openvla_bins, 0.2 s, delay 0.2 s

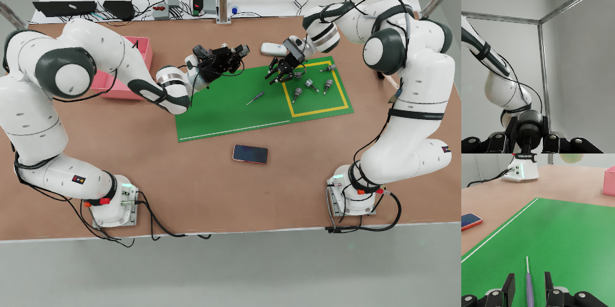R 189 -359 1091, -77 60 21, -55 -79 25, 34. L 40 -369 807, 83 -33 -45, -52 -15 -84, 30. Camera 1018, 1 -31 -95

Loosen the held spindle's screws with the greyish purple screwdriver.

129 128 134 128 128 126 99 128 128 128 128 128 128 1
